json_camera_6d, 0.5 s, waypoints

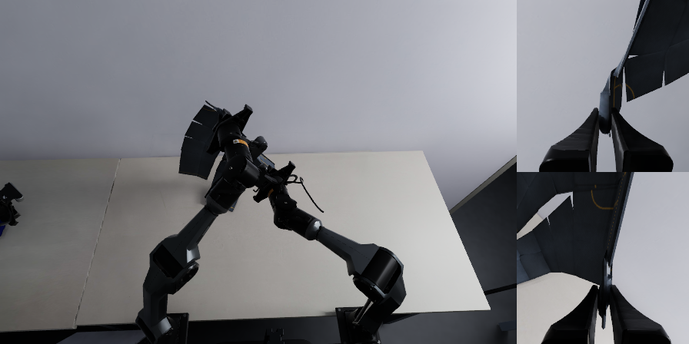R 35 -4 959, -16 -50 85, 69 -68 -27, 12. L -91 -153 806, -22 -68 70, -68 62 39, 11. Camera 1079, 0 -56 -83
{"right": {"position": [0.035, -0.004, 0.959], "rotation": [-0.710, -0.542, -0.449, 0.686, -0.676, -0.268], "gripper": 0.012}, "left": {"position": [-0.091, -0.153, 0.806], "rotation": [0.700, 0.394, 0.596, -0.681, 0.620, 0.391], "gripper": 0.011}}

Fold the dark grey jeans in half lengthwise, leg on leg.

{"right": {"position": [0.040, -0.006, 0.960], "rotation": [-0.707, -0.550, -0.444, 0.691, -0.669, -0.273], "gripper": 0.000}, "left": {"position": [-0.091, -0.153, 0.806], "rotation": [0.699, 0.395, 0.596, -0.681, 0.619, 0.390], "gripper": 0.000}}
